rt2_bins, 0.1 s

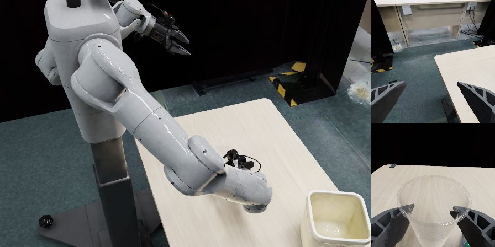R 347 -129 61, 1 92 -40, 100 0 0, 59. L 360 298 254, 79 -23 -56, -28 -96 0, 79. Camera -54 -961 1083, 23 70 -68, 95 -31 0

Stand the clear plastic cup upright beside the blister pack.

0 128 128 128 128 128 128 67 128 128 128 128 128 128 0
